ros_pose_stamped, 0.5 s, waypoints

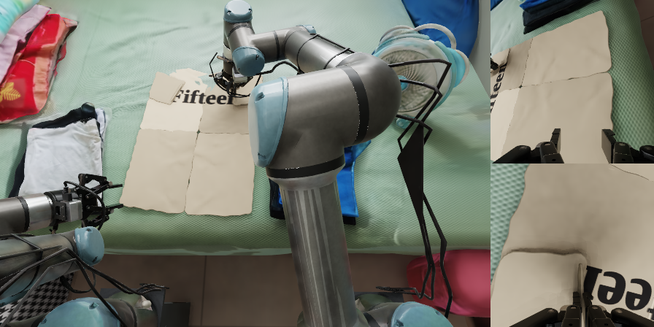R 734 62 34, 1 11 -99, -21 97 11, 6. L 307 357 109, 45 -49 -74, -86 -2 -51, 50. Camera 60 -10 802, 44 3 -90, 1 -100 -3
right_pose: {position: {x: 0.7343, y: 0.0621, z: 0.0337}, orientation: {x: -0.103, y: 0.993, z: 0.055, w: 0.012}}
right_gripper: {position: 0.0057}
left_pose: {position: {x: 0.3075, y: 0.3574, z: 0.1087}, orientation: {x: -0.618, y: 0.701, z: -0.357, w: 0.008}}
left_gripper: {position: 0.0495}

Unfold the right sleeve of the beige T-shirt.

right_pose: {position: {x: 0.7341, y: 0.0472, z: 0.0727}, orientation: {x: -0.100, y: 0.967, z: 0.228, w: 0.046}}
right_gripper: {position: 0.0001}
left_pose: {position: {x: 0.3071, y: 0.3575, z: 0.1091}, orientation: {x: -0.618, y: 0.701, z: -0.357, w: 0.008}}
